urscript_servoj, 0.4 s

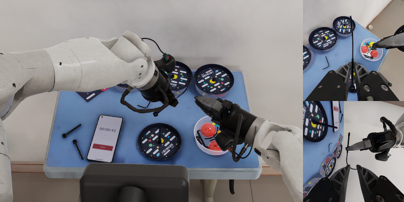R joints -74 -46 62 -84 -70 -35 -21, 516 -125 153, 57 82 -5, -17 18 97, 19. L joints -10 -72 28 -75 -114 41 0, 522 -43 129, 21 -43 -88, -75 -65 14, 4. Camera -142 -31 976, 62 3 -79, 5 -100 0
servoj([-1.2899, -0.7973, 1.0896, -1.4628, -1.2157, -0.6172, -0.3659]) # right
rq_move(196) # right
servoj([-0.1793, -1.2520, 0.4958, -1.3162, -1.9819, 0.7099, -0.0047]) # left
rq_move(242) # left

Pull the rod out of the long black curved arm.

servoj([-1.2772, -0.8245, 1.0746, -1.4579, -1.2277, -0.6055, -0.3493]) # right
rq_move(194) # right
servoj([-0.1870, -1.2293, 0.5081, -1.2953, -1.8505, 0.6601, -0.1838]) # left
rq_move(255) # left
